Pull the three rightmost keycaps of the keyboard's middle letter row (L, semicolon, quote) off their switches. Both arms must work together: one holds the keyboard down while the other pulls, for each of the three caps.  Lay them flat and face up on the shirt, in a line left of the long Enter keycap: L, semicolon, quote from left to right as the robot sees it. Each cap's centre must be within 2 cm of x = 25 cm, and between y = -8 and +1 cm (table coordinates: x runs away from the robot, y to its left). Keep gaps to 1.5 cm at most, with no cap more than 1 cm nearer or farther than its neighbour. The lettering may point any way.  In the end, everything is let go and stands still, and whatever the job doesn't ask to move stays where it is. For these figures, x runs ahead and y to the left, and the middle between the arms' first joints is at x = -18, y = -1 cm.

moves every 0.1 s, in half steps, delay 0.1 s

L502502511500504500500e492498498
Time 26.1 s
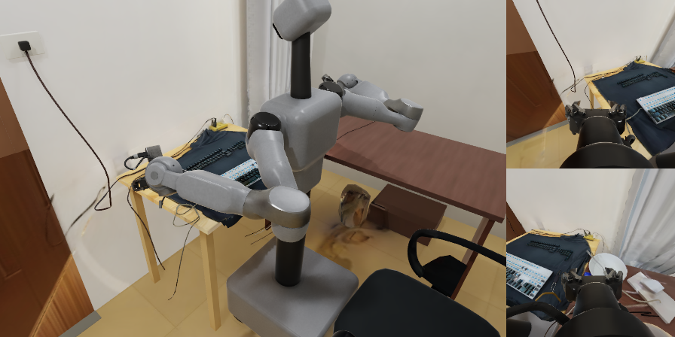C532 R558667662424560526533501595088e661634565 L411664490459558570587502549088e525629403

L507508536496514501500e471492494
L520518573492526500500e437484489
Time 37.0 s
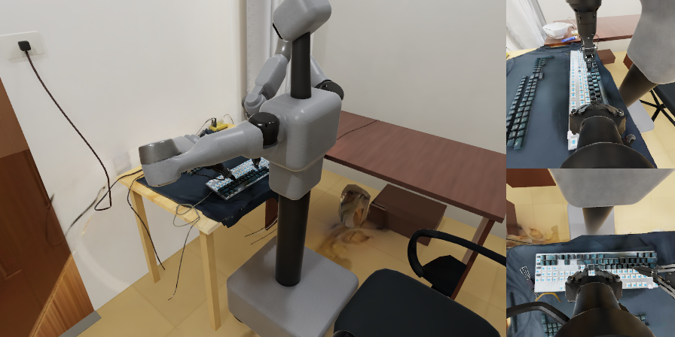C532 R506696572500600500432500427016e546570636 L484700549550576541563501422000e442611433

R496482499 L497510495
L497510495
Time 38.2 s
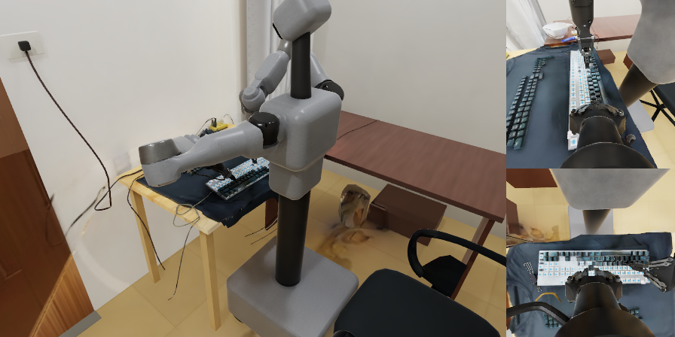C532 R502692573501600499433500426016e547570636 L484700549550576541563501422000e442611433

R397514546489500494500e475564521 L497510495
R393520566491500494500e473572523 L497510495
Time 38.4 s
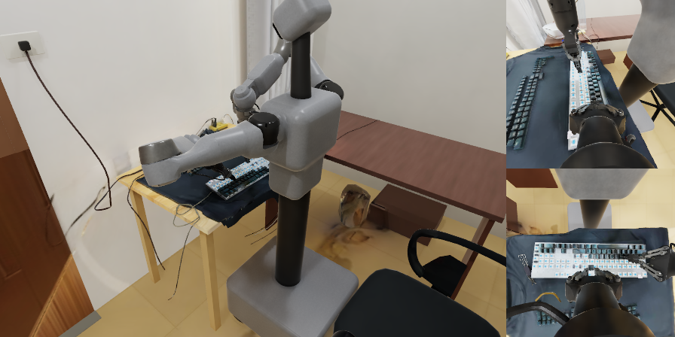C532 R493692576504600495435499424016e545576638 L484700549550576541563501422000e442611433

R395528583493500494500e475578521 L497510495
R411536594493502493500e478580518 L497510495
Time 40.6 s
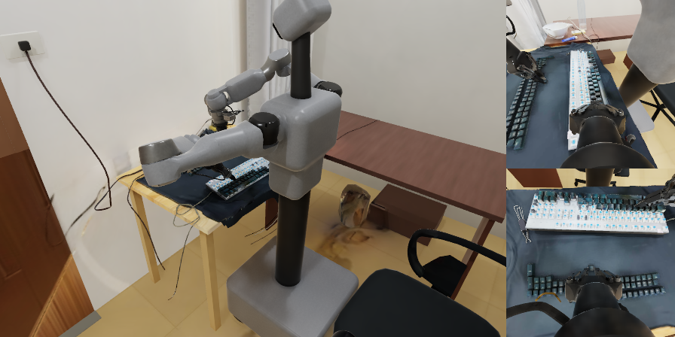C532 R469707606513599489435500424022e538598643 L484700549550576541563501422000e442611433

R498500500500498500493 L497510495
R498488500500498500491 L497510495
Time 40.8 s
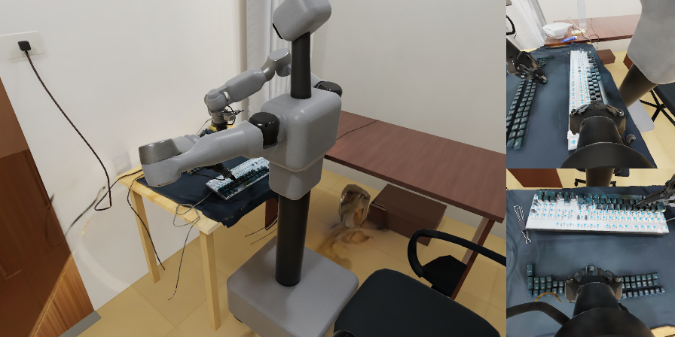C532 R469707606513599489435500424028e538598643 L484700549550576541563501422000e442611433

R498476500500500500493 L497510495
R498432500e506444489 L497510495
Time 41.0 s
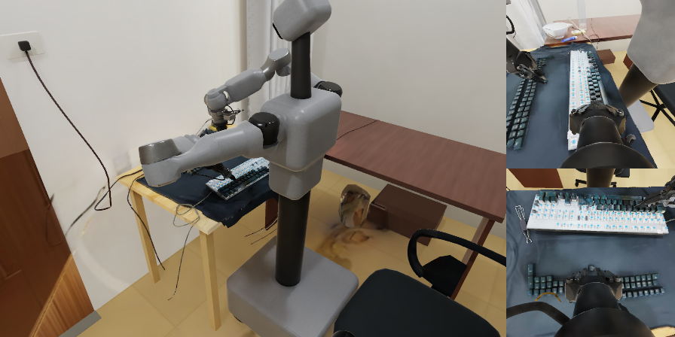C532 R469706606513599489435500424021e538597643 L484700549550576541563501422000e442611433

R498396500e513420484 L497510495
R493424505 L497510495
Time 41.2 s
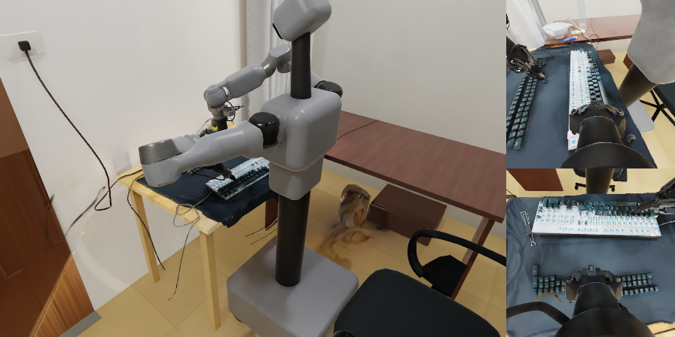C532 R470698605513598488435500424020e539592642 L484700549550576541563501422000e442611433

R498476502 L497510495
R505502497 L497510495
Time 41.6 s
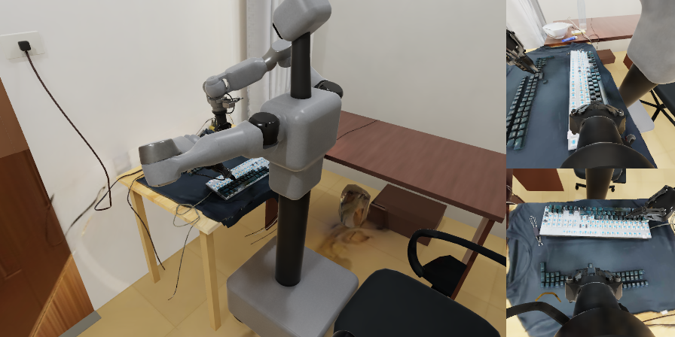C532 R469692606513599489435500424020e540586641 L484700549550576541563501422000e442611433

L497510495
L497510495
L497510495
L497510495
R504502491e498498498 L497510495
R513504468e499492496 L497510495
R523504437502502502500e499482494 L497510495
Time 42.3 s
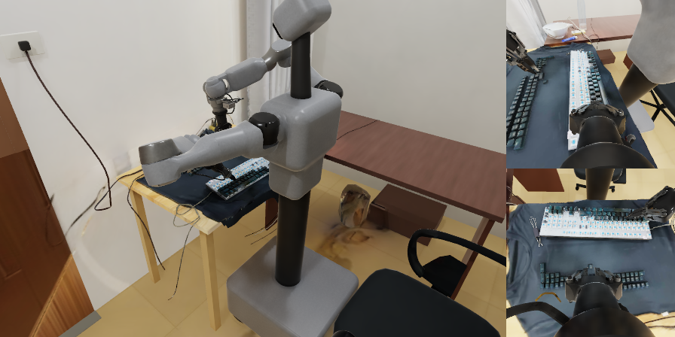C532 R470692604513599489435500424020e540586640 L484700549550576541563501422000e442611433

R538506412505502505500e500472490 L497510495
R558508397505502505500e501466486 L497510495
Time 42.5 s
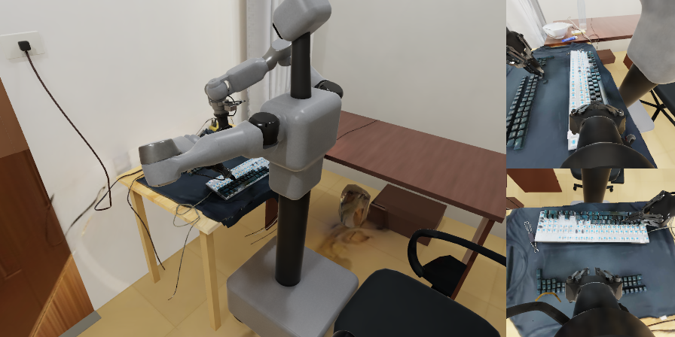C532 R472693597511599490434500425020e540584640 L484700549550576541563501422000e442611433

R574512397507500507500e501462484 L497510495
R585514405509500508500e503462484 L497510495
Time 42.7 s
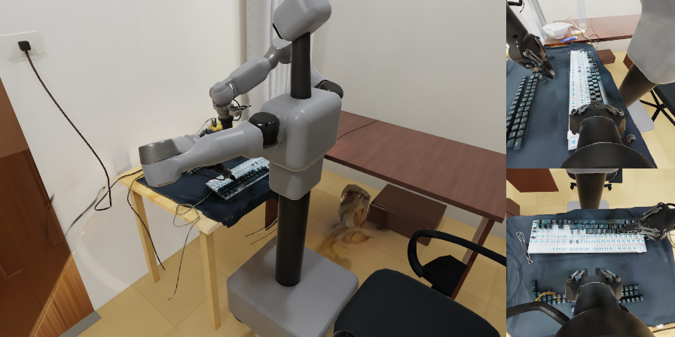C532 R478694587509599492432500426020e539581638 L484700549550576541563501422000e442611433

R594514419509498508500e503464484 L497510495
R593512435509498508500e505466485 L497510495
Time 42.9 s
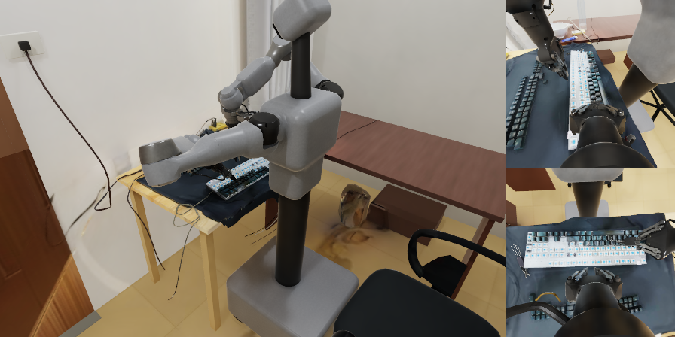C532 R486696578506600495431500427020e540577637 L484700549550576541563501422000e442611433

R583508454509498508500e505470485 L497510495
R566506469507498507500e504476489 L497510495
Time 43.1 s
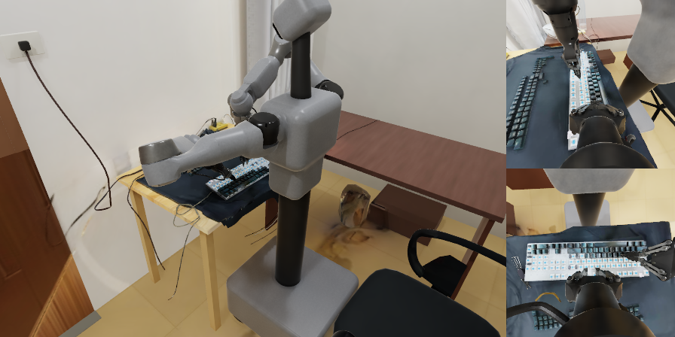C532 R495697572503600498431500427020e540574635 L484700549550576541563501422000e442611433

R542502484503498505500e504484493 L497510495
R518500493e503492496 L497510495
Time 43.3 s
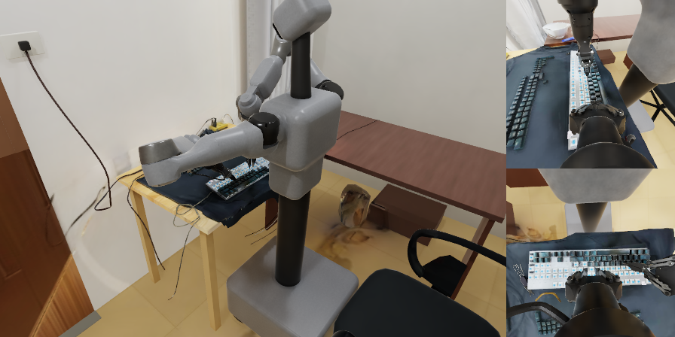C532 R501697569501600500432500427020e540572634 L484700549550576541563501422000e442611433

L497510495
L497510495
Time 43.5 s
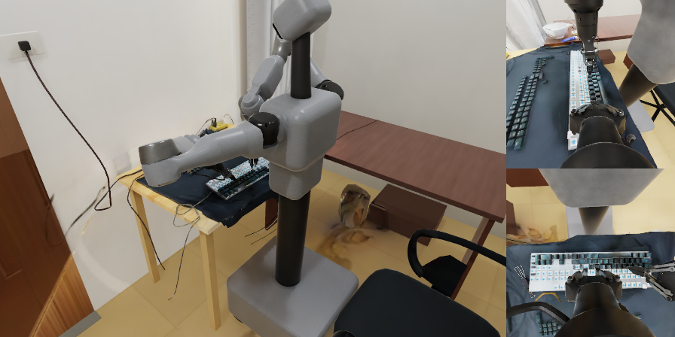C532 R502697569500600500432500427020e540571634 L484700549550576541563501422000e442611433

L497510495
L497510495
L497510495
L497510495
L497510495
L497510495
R498508500 L497510495
R498516500 L497510495
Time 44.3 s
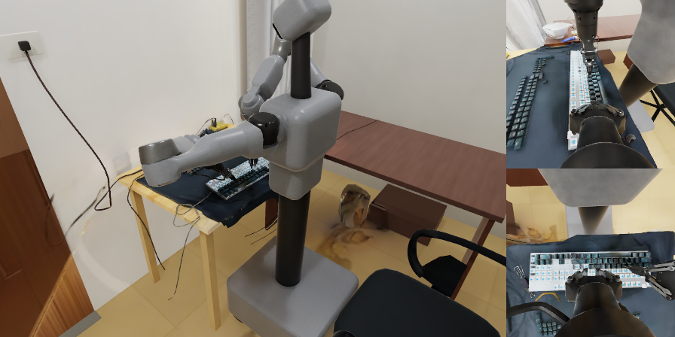C532 R502697569500600500432500427020e540571634 L484700549550576541563501422000e442611433

R500520500 L497510495
R502520500 L497510495
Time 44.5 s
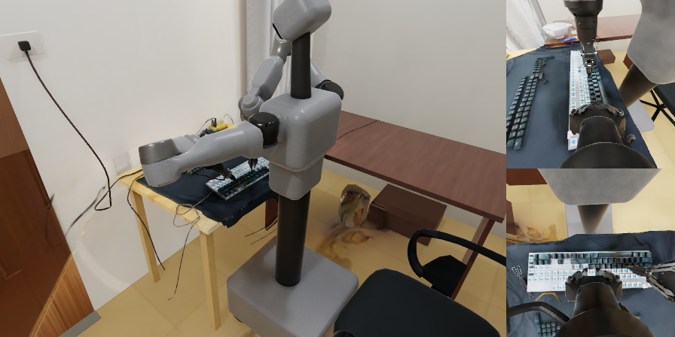C532 R502699569500600500432500427020e539572634 L484700549550576541563501422000e442611433

R500516500 L497510495
R500514498 L497510495
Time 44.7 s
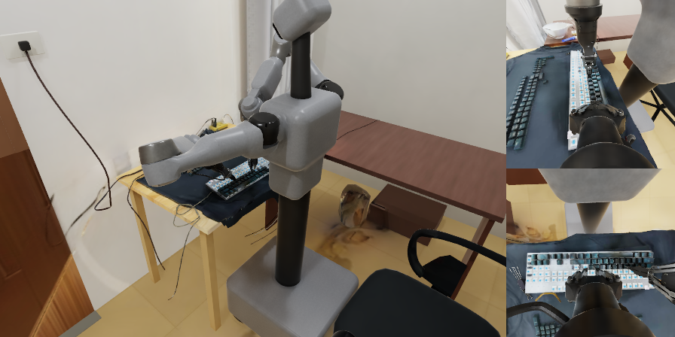C532 R502701569500600500432500427020e538573634 L484700549550576541563501422000e442611433

R500508498500500500490 L497510495
R502504498500500500490e499512506 L497510495
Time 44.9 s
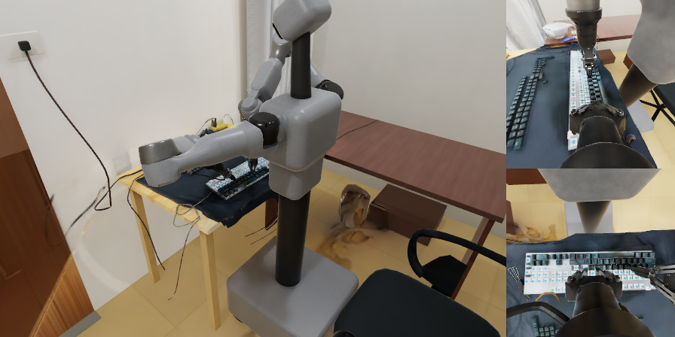C532 R501702569500600500432500427019e538574634 L484700549550576541563501422000e442611433

R502502500500500500493e501512506 L497510495
R502500500500500500495 L497510495
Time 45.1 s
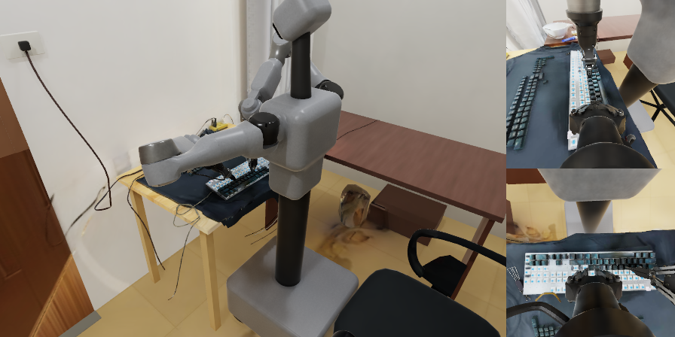C532 R501702569499600500432500427016e537574634 L484700549550576541563501422000e442611433

R502500500500500498494 L497510495
R502500500500500498494 L497510495
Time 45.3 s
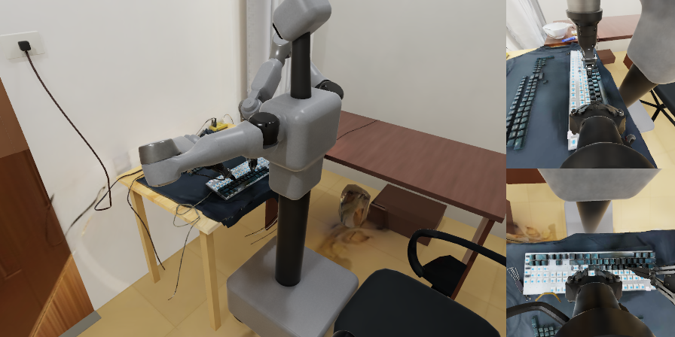C532 R501702569499600500432500427016e537575634 L484700549550576541563501422000e442611433

R502498500500500500505 L497510495
R502496498 L497510495
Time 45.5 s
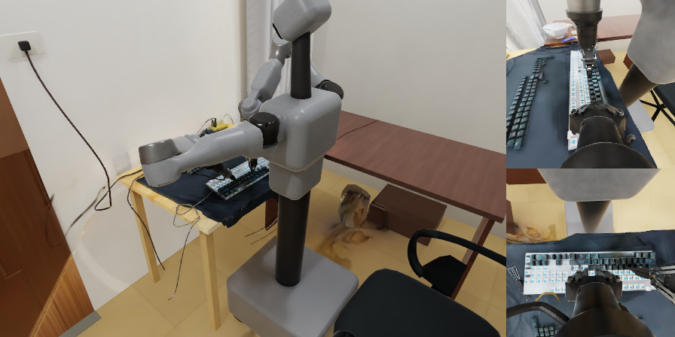C532 R501702569500600500432500427016e537575634 L484700549550576541563501422000e442611433

R502488498 L497510495
R502484498 L497510495
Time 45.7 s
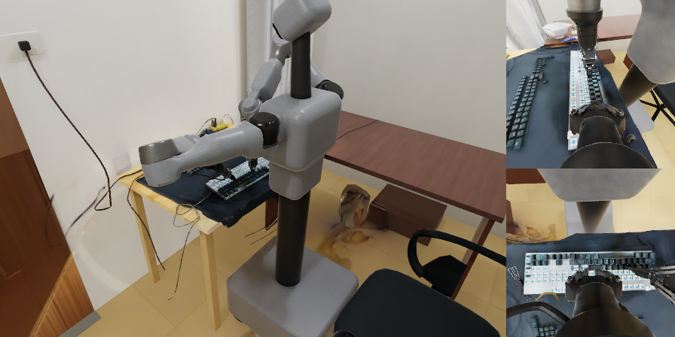C532 R502701569499600500432500427016e538574634 L484700549550576541563501422000e442611433

R502452500 L497510495
R502424500 L497510495
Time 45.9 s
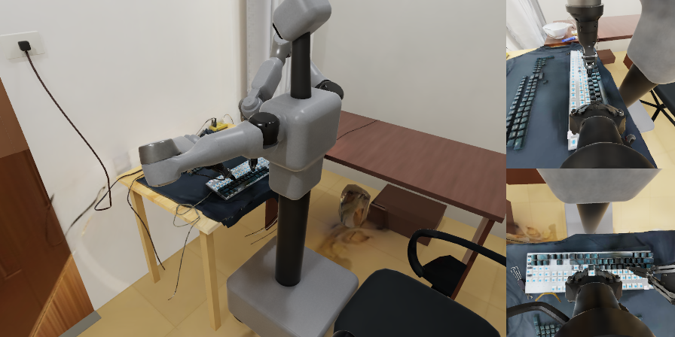C532 R502699569500600500432500427016e539573634 L484700549550576541563501422000e442611433

R496444501 L497510495
R498482500 L497510495
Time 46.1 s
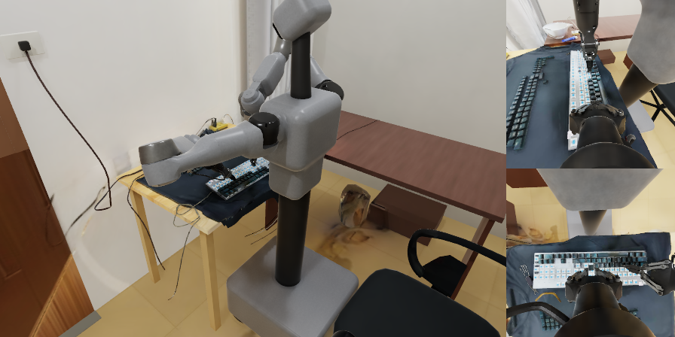C532 R502692569500600500432500427016e543570634 L484700549550576541563501422000e442611433

L497510495
L497510495
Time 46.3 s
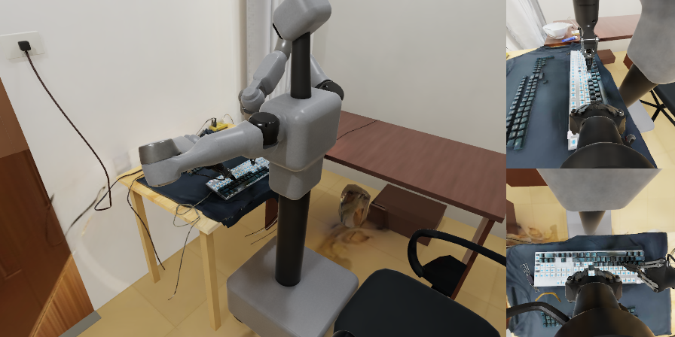C532 R502691569499600500432500427016e544569634 L484700549550576541563501422000e442611433

L497510495
L497510495
L497510495
L497510495
R492500500498500498500e499506504 L497510495
R469502504495498497500e493518507 L497510495
R436504513493498496500e485534513 L497510495
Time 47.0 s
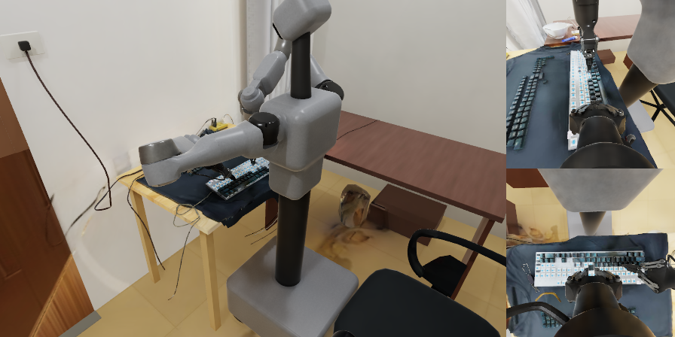C532 R501691569501600499433500426016e544570635 L484700549550576541563501422000e442611433

R410508529491500496500e478550516 L497510495
R395514544491500496500e474562519 L497510495
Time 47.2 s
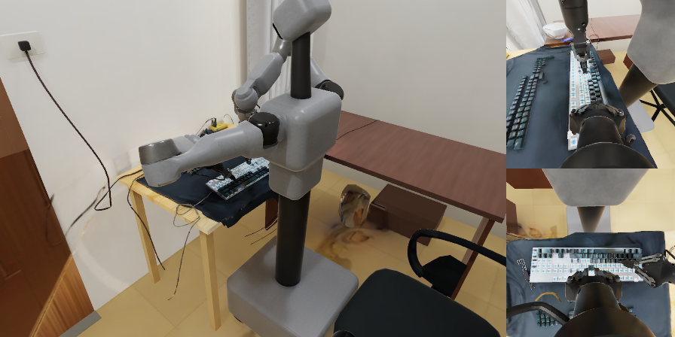C532 R495691570503600496434499425016e542574636 L484700549550576541563501422000e442611433

R389522563491500494500e472570519 L497510495
R394530578491500492500e472576517 L497510495
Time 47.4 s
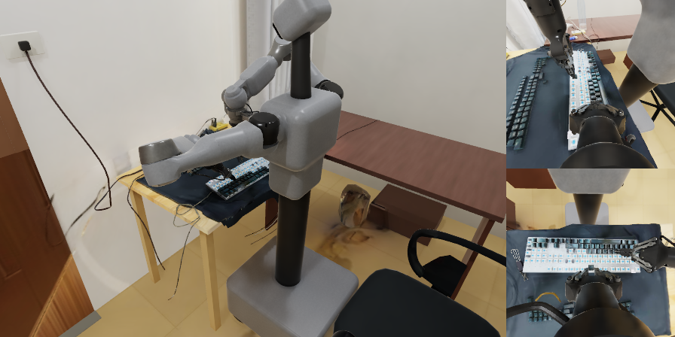C532 R485693575505600493435498424016e540580638 L484700549550576541563501422000e442611433

R406538591495502493500e475576513 L497510495
R425542597497502493500e480572510 L497510495
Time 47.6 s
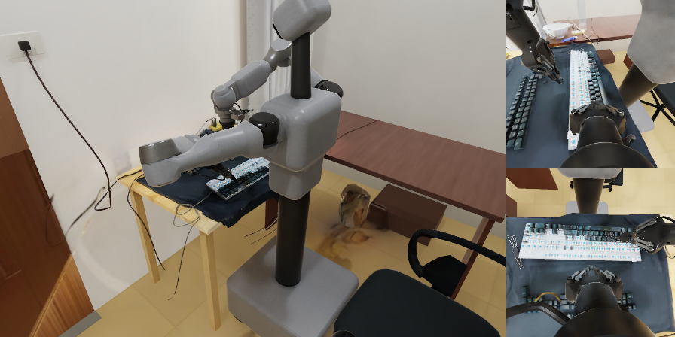C532 R475696583508599491436498423016e537588640 L484700549550576541563501422000e442611433

R445542589497502493500e484564507 L497510495
R462538574499502494500e489550506 L497510495
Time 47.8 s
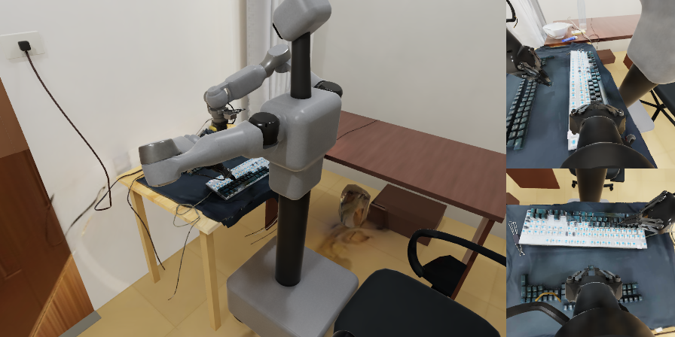C532 R469700592511599489436499423016e535594641 L484700549550576541563501422000e442611433

R478526547e491532502 L497510495
R490510518e496512501 L497510495
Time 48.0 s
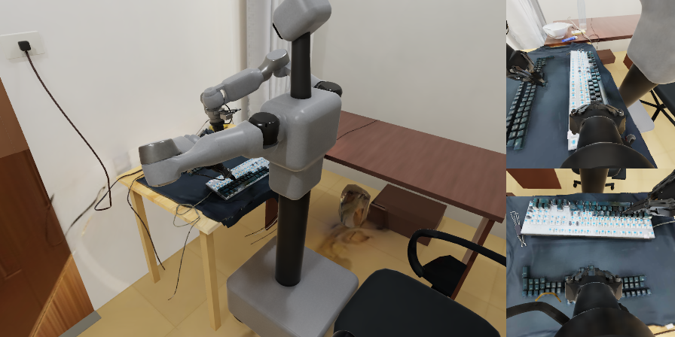C532 R466703599513599489435500424016e534599641 L484700549550576541563501422000e442611433

R495502503 L497510495
L497510495
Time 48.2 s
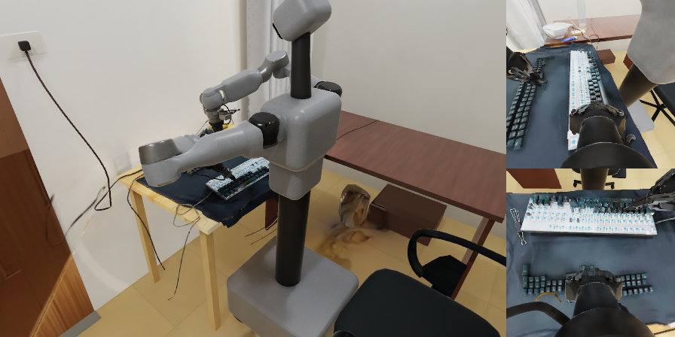C532 R465704600513599489435500424016e534600641 L484700549550576541563501422000e442611433

L497510495
L497510495
L497510495
L497510495
L497510495
L497510495
R500510500 L497510495
R500518500 L497510495
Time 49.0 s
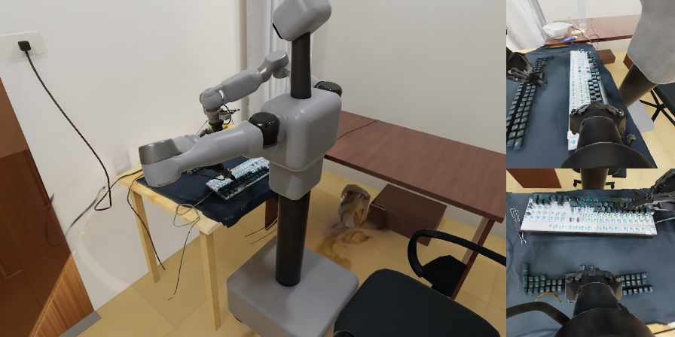C532 R465704600513599489435500424016e534600641 L484700549550576541563501422000e442611433

R502518498 L497510495
R502514500e493484493 L497510495
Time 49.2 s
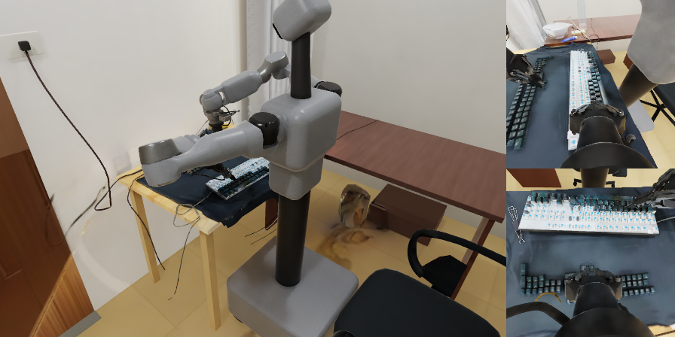C532 R465706600513599489435500424016e534601641 L484700549550576541563501422000e442611433

R500508500498500500514e491476492 L497510495
L497510495
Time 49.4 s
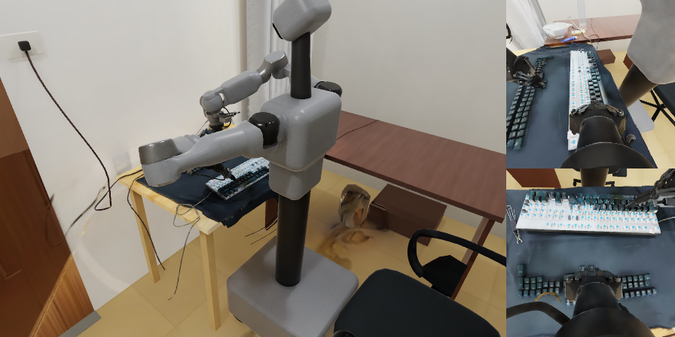C532 R465707600513599489436500424018e533600640 L484700549550576541563501422000e442611433

L497510495
R501500504502500500493 L497510495
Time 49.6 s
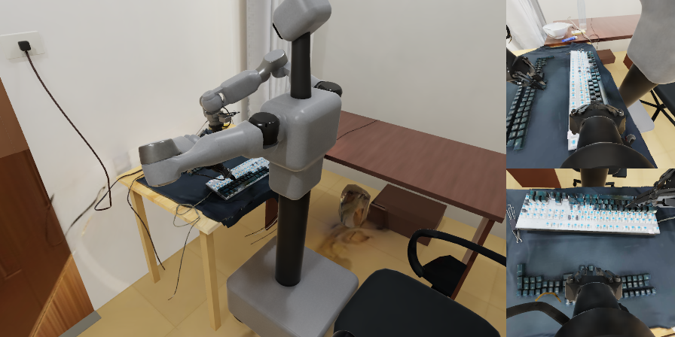C532 R465707600513598488436499423027e532598640 L484700549550576541563501422000e442611433

R501488504502500500491 L497510495
R502476502500500500493 L497510495
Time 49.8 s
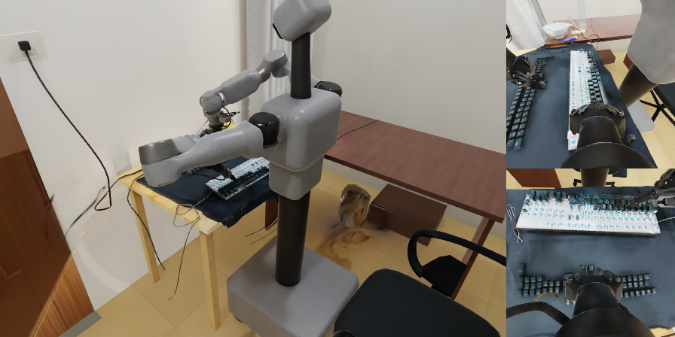C532 R465707600513599489436500423024e533598640 L484700549550576541563501422000e442611433

R500434500e510448492 L497510495
R498402502e515426489 L497510495
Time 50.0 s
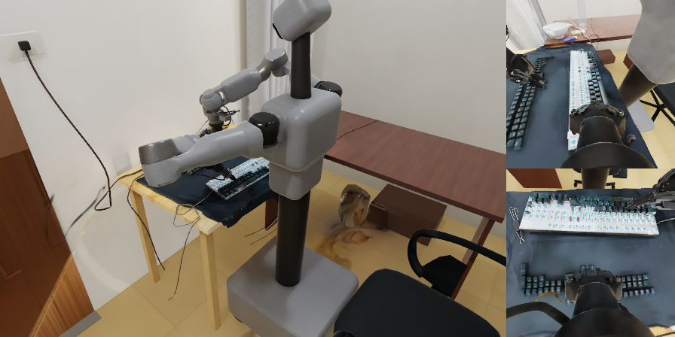C532 R465704600514598488436500423020e533595640 L484700549550576541563501422000e442611433

R495430505 L497510495
R498478502 L497510495
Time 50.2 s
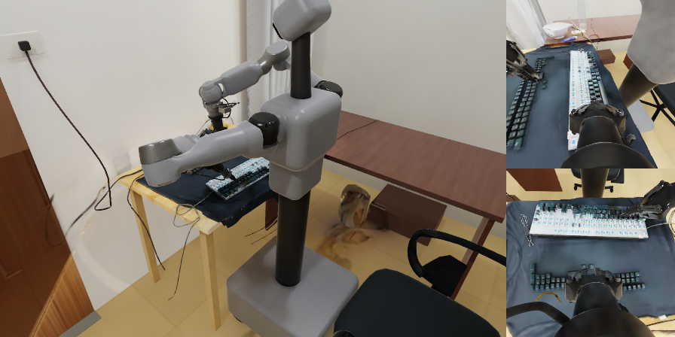C532 R465694600513598488436500424020e534589639 L484700549550576541563501422000e442611433

R504500499 L497510495
L497510495
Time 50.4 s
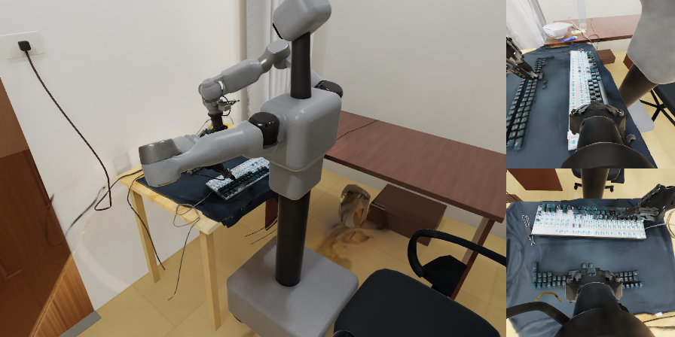C532 R465693600513599489436500423020e535588638 L484700549550576541563501422000e442611433

L497510495
L497510495
L497510495
L497510495
R504500493e500496498 L497510495
R513502468502502500500e499490496 L497510495
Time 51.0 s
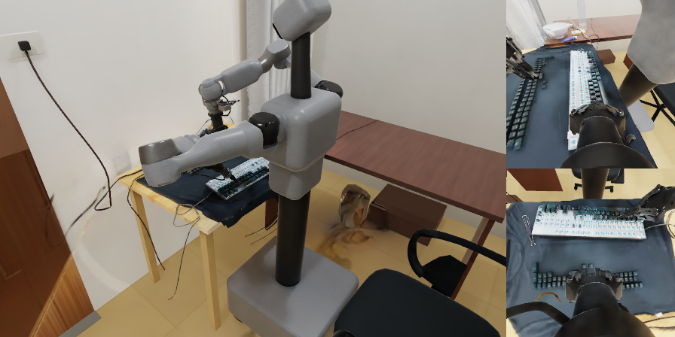C532 R465693600513599489436500423020e535588638 L484700549550576541563501422000e442611433

R525502438504504503500e500480492 L497510495
R541504408503502505500e498472489 L497510495
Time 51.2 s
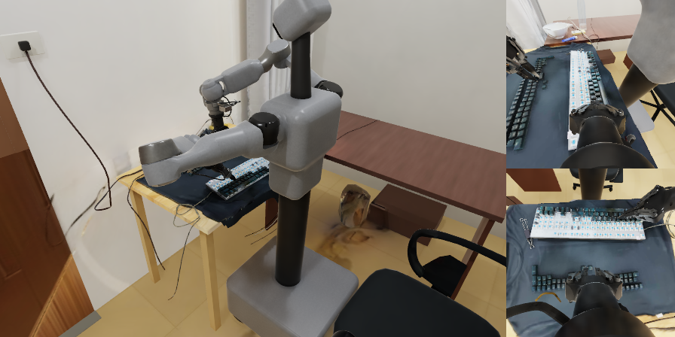C532 R466693597512599489434500425020e535586638 L484700549550576541563501422000e442611433

R560508398503500505500e501466486 L497510495
R578510398505498505500e499462484 L497510495
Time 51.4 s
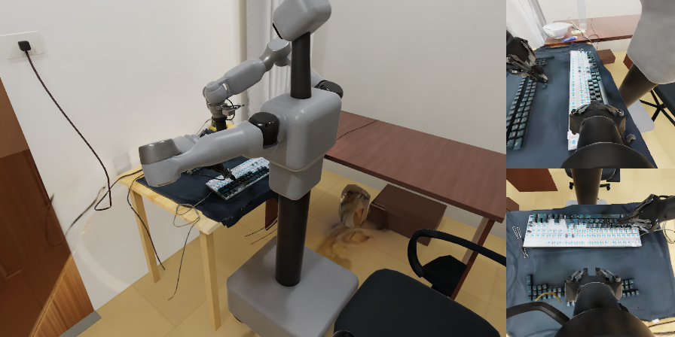C532 R470694588510599490433500426020e535584637 L484700549550576541563501422000e442611433

R591512406509498508500e502460482 L497510495
R596512420509498508500e502460482 L497510495
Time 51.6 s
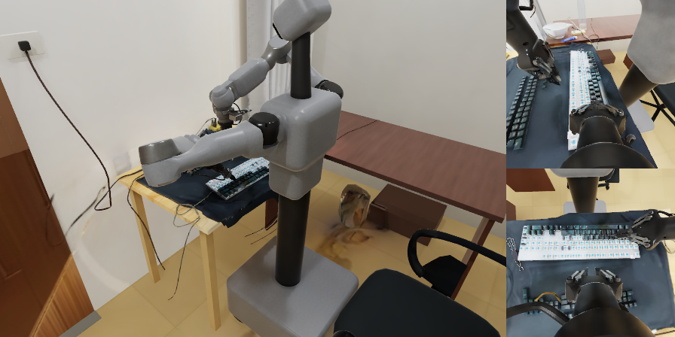C532 R478695578507599493432499427020e535580635 L484700549550576541563501422000e442611433

R596512438509498508500e502464482 L497510495
R586510456509498508500e501468484 L497510495
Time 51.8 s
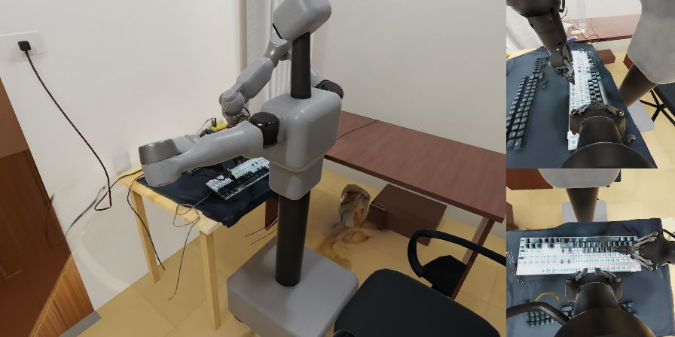C532 R487696571504600496431499427020e535576634 L484700549550576541563501422000e442611433

R572508470507498506500e501476486 L497510495
R544504483505498503500e500486492 L497510495
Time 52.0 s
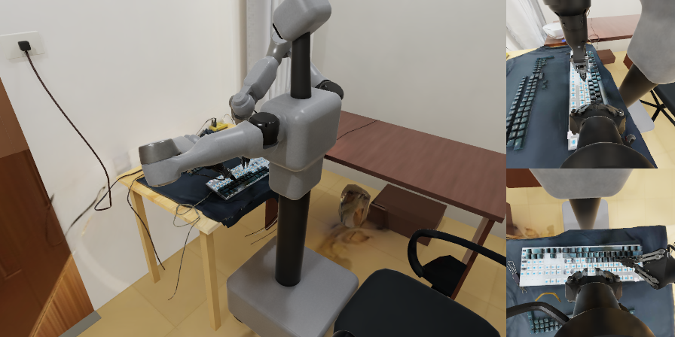C532 R495697567501600499431499427020e536573632 L484700549550576541563501422000e442611433

R520502494e499494496 L497510495
R503500496 L497510495
